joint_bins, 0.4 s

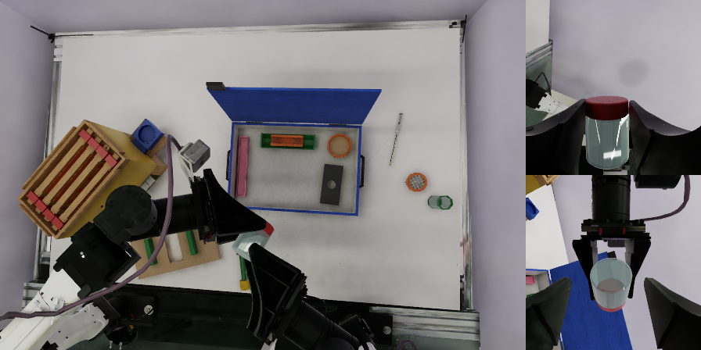R joints 35 39 48 -5 -24 -66, 222 -110 373, 53 85 6, 30 -25 92, 80. L joints -43 97 96 -21 34 -91, 277 -110 358, 20 -92 -33, 31 -26 92, 43. Camera 327 -194 896, 5 13 -99, 4 -99 -13

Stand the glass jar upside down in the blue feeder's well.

128 135 129 134 128 128 200 128 128 128 127 128 128 0
